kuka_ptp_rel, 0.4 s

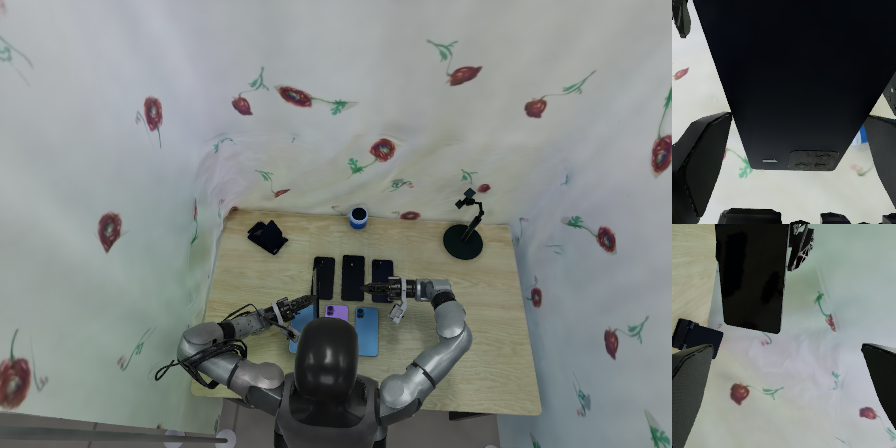R joints -95 -62 105 29 -57 -40 -75, 285 -63 196, -5 100 -8, -30 6 95, 82. L joints -73 87 -106 -20 39 2 45, 259 76 145, 50 -86 -5, 21 18 -96, 73. Camera -86 -6 1206, 48 3 -87, 9 -100 1

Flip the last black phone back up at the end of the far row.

R: PTP_REL {A1 -5.25, A2 -11.85, A3 2.58, A4 -7.03, A5 -2.91, A6 -4.28, A7 8.51}
L: PTP_REL {A1 -6.92, A2 -1.73, A3 -0.23, A4 11.07, A5 -0.11, A6 -11.78, A7 -10.52}
L: GRIP(32.9)
